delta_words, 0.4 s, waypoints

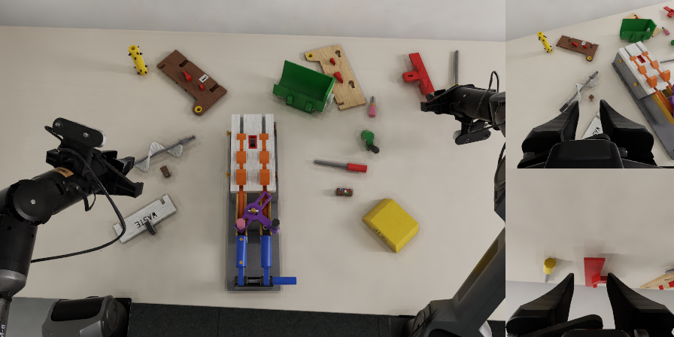R 439 800 509, -12 77 63, -98 -1 -19, 41. L -235 622 271, 25 75 62, 93 0 -38, 27. Camera 840, -1 93 38, 100 1 0

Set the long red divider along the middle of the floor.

R left 7 down 12 away 12 tipaway 0 open 1 L right 0 tipaway 0 open 1
